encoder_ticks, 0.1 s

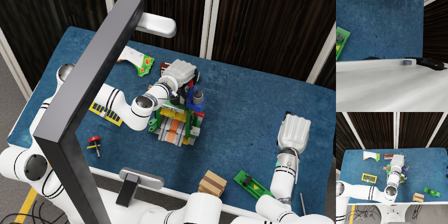R joints 5 -50 33 -116 -64 58 -23, 425 -387 281, 46 30 -84, 88 0 48, 39, tips -14 73 141, -26 129 140, -27 81 80, -45 84 77, -63 89 72. L joints -95 -87 -51 -93 -29 80 88, 468 -66 290, -1 -37 -93, 98 -17 6, 40, tips 11 74 141, 25 130 140, 30 85 81, 49 88 78, 67 93 74. Camera -295 -242 1502, 47 16 -87, 31 -95 0
2103,1482,2425,724,1317,2707,1788,39,-14,73,141,-26,129,140,-27,81,80,-45,84,77,-63,89,72,963,1056,1473,987,1713,2958,3045,40,11,74,141,25,130,140,30,85,81,49,88,78,67,93,74

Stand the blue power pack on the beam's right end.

2103,1482,2425,724,1317,2707,1788,45,-14,74,141,-26,128,140,-27,81,80,-45,84,77,-63,89,72,969,1060,1474,979,1714,2960,3043,19,11,74,141,25,129,140,30,85,81,49,88,78,67,93,74
